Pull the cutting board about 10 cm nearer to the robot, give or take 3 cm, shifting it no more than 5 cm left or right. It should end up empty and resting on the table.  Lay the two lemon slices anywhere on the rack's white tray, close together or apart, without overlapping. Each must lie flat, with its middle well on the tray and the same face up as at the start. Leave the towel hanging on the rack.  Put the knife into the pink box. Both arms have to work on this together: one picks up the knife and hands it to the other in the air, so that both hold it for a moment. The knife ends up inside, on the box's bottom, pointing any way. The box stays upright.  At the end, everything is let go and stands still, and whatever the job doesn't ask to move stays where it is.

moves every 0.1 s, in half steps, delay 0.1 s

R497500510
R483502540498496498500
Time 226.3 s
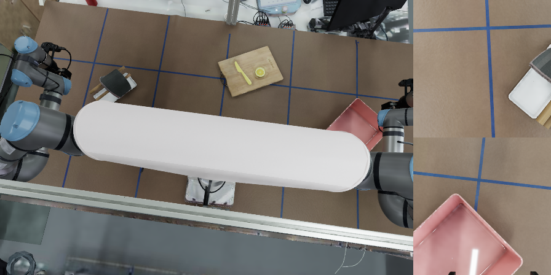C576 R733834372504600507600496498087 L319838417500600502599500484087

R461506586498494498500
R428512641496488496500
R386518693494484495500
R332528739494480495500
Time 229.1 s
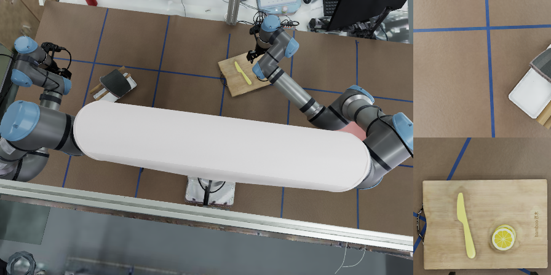C576 R571847448501600500594499534087 L319838417500600502599500484087

R461498493
R480498498
R488498499
R492500499
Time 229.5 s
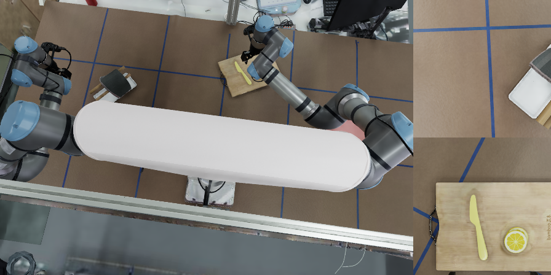C576 R567847448500600500594500535087 L319838417500600502599500484087

R494500499
R496500498
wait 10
R484516501
R440556503
R381612498
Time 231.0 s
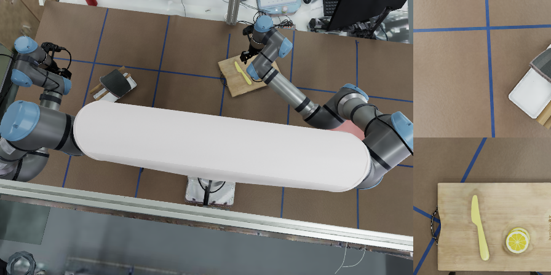C576 R565848448500600500594500535087 L319838417500600502599500484087

R324666487
R346644485
R325662467
R327658453
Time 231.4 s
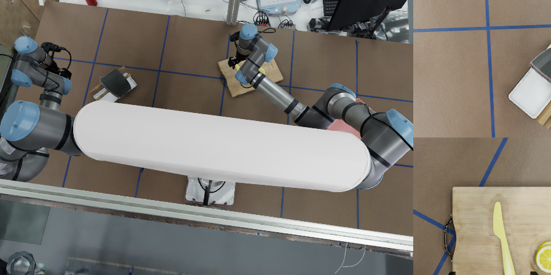C576 R547865447500600500594500535087 L319838417500600502599500484087

R347638451
R388602461
R430564474
R463536485
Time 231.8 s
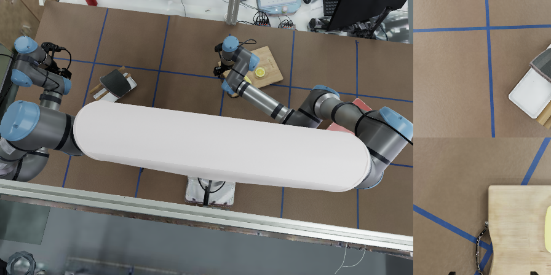C576 R530880441500600500594500535087 L319838417500600502599500484087

R481518494
R492508497
R498504498
hold
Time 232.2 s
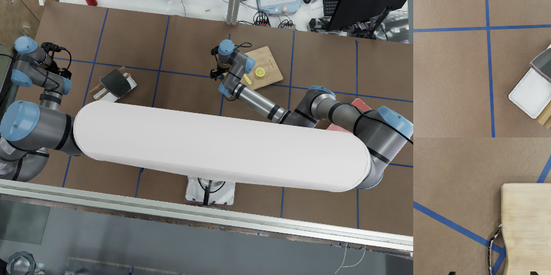C576 R528882440500600500594500535087 L319838417500600502599500484087

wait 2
R502498502
R504498502
R504498502
R504498502
R502498502
R504498502
R502504502500500500460
R502510502500500500460
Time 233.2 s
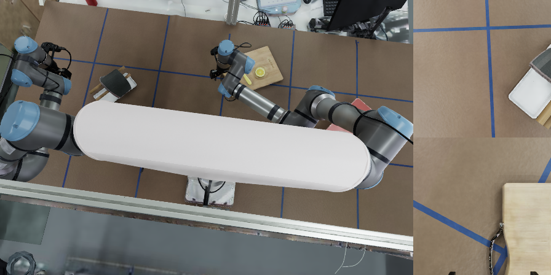C576 R527882440500600500594500535087 L319838417500600502599500484087

R502516502500500500460
R500520500
R500516500500500500460
R496516498500500500460
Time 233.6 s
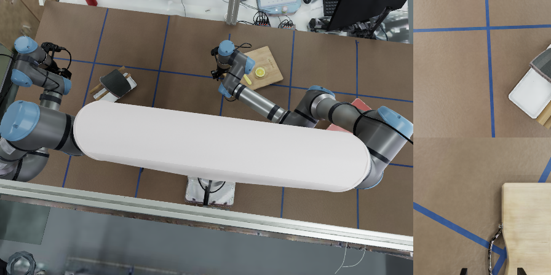C576 R528884440500600500594500535049 L319838417500600502599500484087

R496514498500500500463
R496512498500500500465
R496512500500500500472
R496512500500500500485
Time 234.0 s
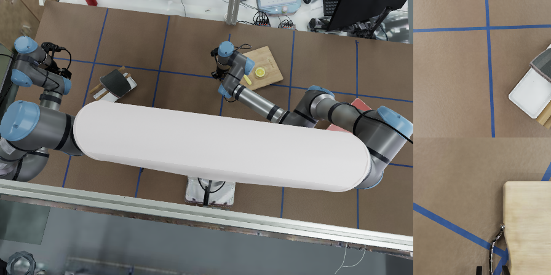C576 R528886440500600500594500535015 L319838417500600502599500484087

R498512500
R498512500
R498510500
R498510500
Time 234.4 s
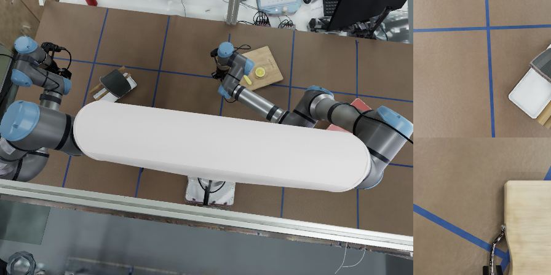C576 R527887440500600500594500535012 L319838417500600502599500484087

R498510500
R498508500
R498508500
R498508500
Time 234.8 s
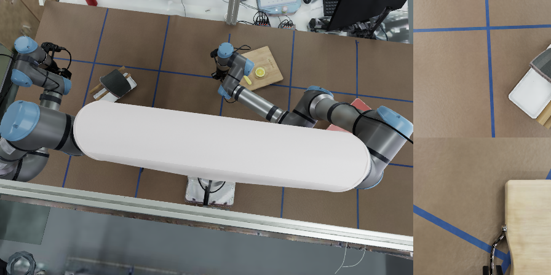C576 R527888440500600500594500535012 L319838417500600502599500484087

R498508500
R498508500
R498508500
R498508500
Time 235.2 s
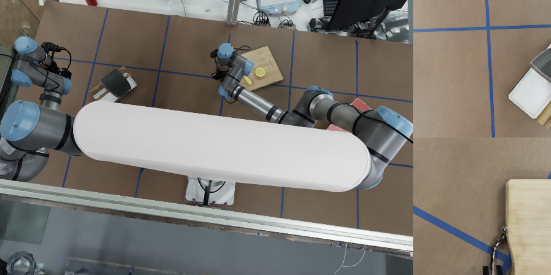C576 R527889440500600500594500535012 L319838417500600502599500484087

R498508500
R500508500
R500508500
R500504500
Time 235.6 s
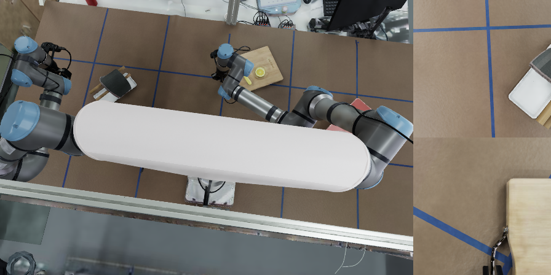C576 R527890440500600500594500535012 L319838417500600502599500484087

R498504500
R498502500
hold
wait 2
R500504500 L500500500500500500474
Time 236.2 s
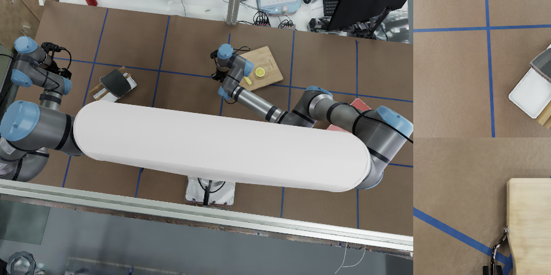C576 R527891440500600500594500535012 L319838417500600502599500484087

R500508500 L500500500500500500474
R500514500 L500500500500500500474
R502516500
R500514500 L500500500500500500489
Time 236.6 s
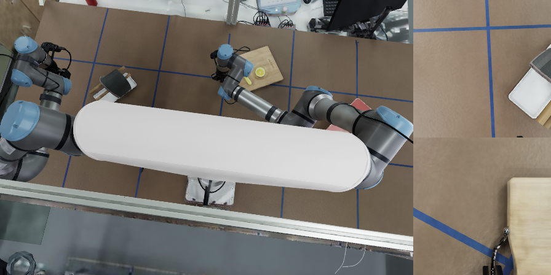C576 R527892440500600500594500535012 L319838417500600502599500484061

R500510500
R500506500500500500488
R500502500500500500488
R500500500500500500488
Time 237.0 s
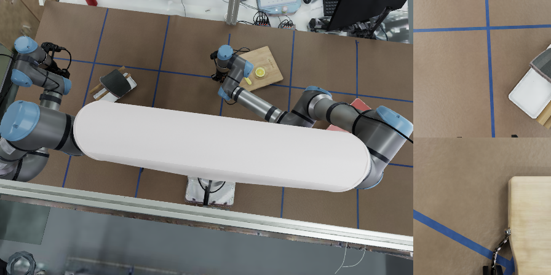C576 R527893440500600500594500535012 L319838417500600502599500484061

hold
R500500498500500500494
R500500498500500500494
R500500498500500500494
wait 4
R497500492
R497500484
R494498472
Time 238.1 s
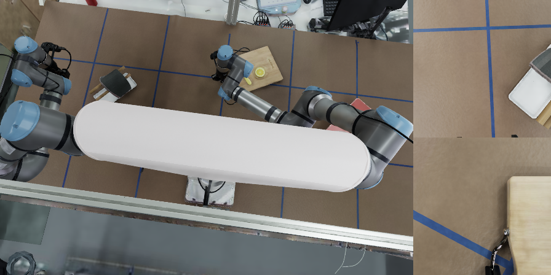C576 R527893440500600500594500535006 L319838417500600502599500484061

R493498464
R493498460
R492500457
R492500453
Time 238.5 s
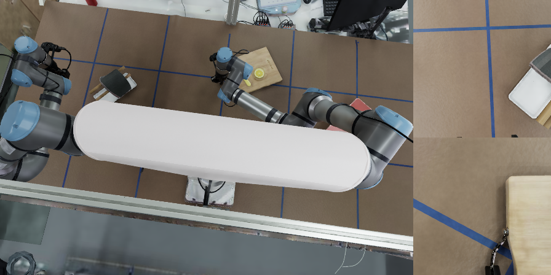C576 R526893436500600500594500535006 L319838417500600502599500484061

R492500451
R492500451
R492500451
R492500453
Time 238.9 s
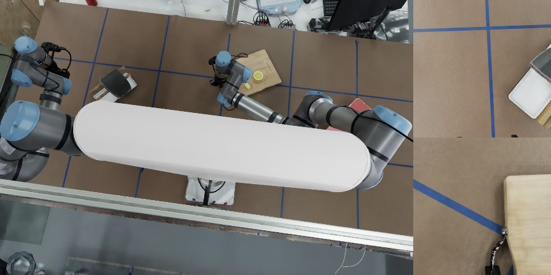C576 R525893431500600500594500535006 L319838417500600502599500484061

R494500454
R494500456
R495500460
R495500464
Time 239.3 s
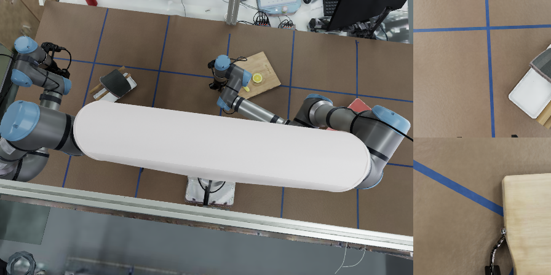C576 R523893425500600500594500535007 L319838417500600502599500484061

R495500466
R495500470
R498500472
R498500476
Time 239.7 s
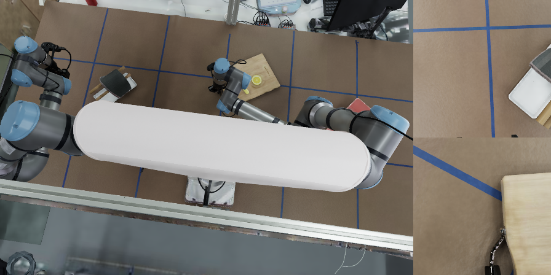C576 R523893422500600500594500535007 L319838417500600502599500484061

R498500478
R498500480
R498500482
R500500482
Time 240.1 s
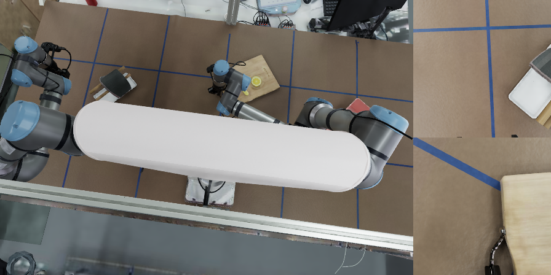C576 R522893419500600500594500535007 L319838417500600502599500484061

R501500486
R501500486
R501502488
R501502488
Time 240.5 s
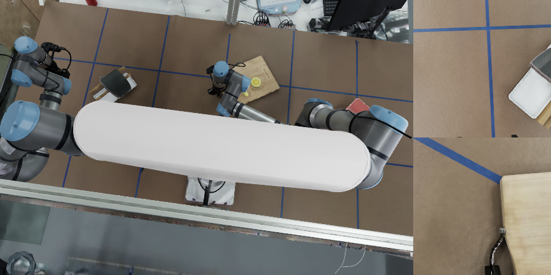C576 R522893418500600500594500535007 L319838417500600502599500484061

R501500490
R501500488
R501500488
R501500488
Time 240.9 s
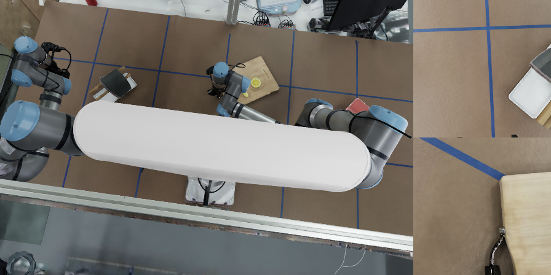C576 R521893417500600500594500535007 L319838417500600502599500484061

R501500490
R501500490
R501502490
R501502490
